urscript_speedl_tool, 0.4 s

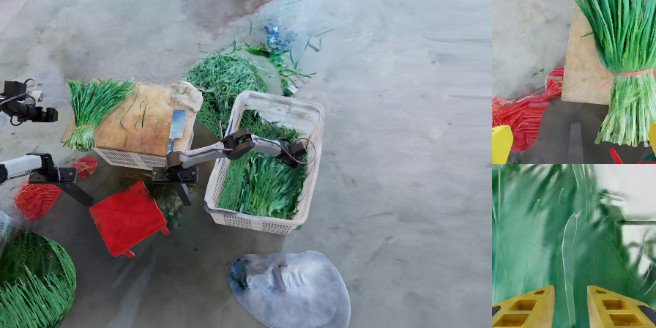R 245 1506 769, 34 90 27, 77 -10 -63, 23. L -886 1138 801, 1 91 41, 100 0 0, 94. Camera 1703, 0 89 45, 100 0 0

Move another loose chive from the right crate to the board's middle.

speedl(in_tool([0.004, 0.001, -0.004, 0.00, -0.01, 0.00]), a=5) # right
rq_move(191) # right
speedl(in_tool([0.000, 0.000, 0.000, 0.00, 0.00, 0.00]), a=5) # left
rq_move(1) # left
